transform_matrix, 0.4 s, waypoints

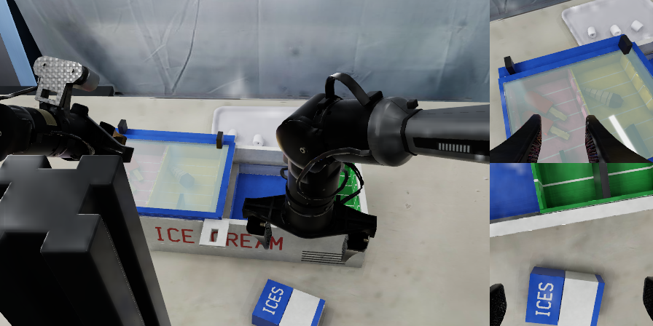R 218 -120 111, 14 -6 -99, -20 -98 3, 99. L 337 167 197, 72 -27 -63, -39 -92 -5, 32. Camera -157 -48 592, 75 2 -66, 3 -100 0
right matrix: 0.971 -0.196 0.137 0.218 -0.190 -0.980 -0.059 -0.120 0.146 0.031 -0.989 0.111; gripper: 0.099
left matrix: 0.568 -0.394 0.723 0.337 -0.288 -0.918 -0.274 0.167 0.771 -0.052 -0.635 0.197; gripper: 0.032

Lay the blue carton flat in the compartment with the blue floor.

right matrix: 0.908 -0.385 0.164 0.168 -0.378 -0.923 -0.078 -0.100 0.181 0.009 -0.983 0.064
left matrix: 0.800 -0.245 0.547 0.308 -0.194 -0.970 -0.149 0.201 0.567 0.013 -0.823 0.173
